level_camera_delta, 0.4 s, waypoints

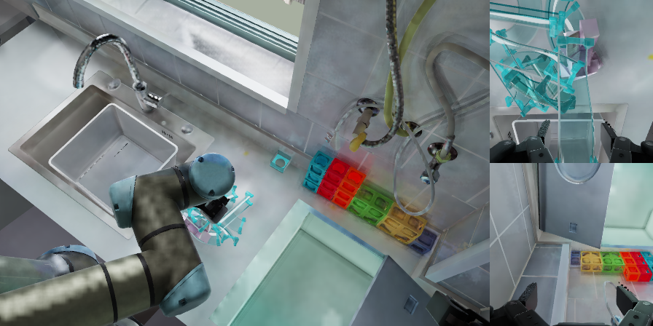R 316 527 40, 30 87 38, -82 3 57, 88. L -165 795 334, -36 90 25, -59 -1 -81, 59. Camera 1156, 0 88 47, 100 0 0

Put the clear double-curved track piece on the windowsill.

L500500500500500500459
